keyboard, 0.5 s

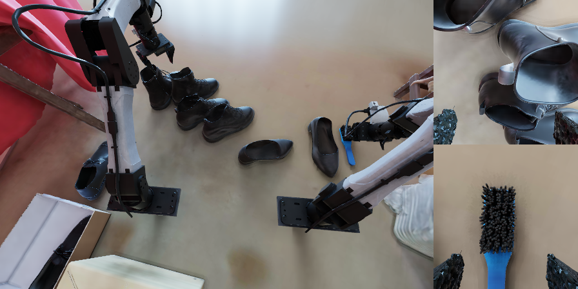R 530 642 357, 6 91 42, 100 -2 -8, 65. L -230 474 582, 6 100 3, 81 -7 58, 75. Camera 719, -4 89 45, 100 4 0

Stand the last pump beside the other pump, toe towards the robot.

L> s1
